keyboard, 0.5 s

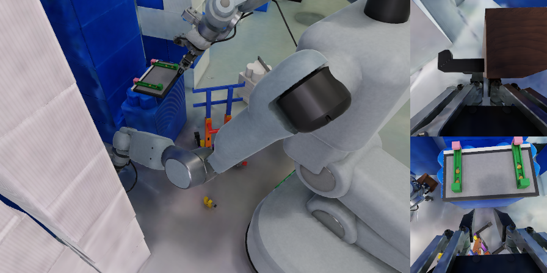R -93 573 832, -47 86 17, 35 1 94, 32. L -414 955 551, -46 87 -18, -34 1 94, 5. Camera 1000, 0 75 67, 100 0 0

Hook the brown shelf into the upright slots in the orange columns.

R> d19 r21 s61 k5 j5 L> d25 r53 w8 i6 l2 x5
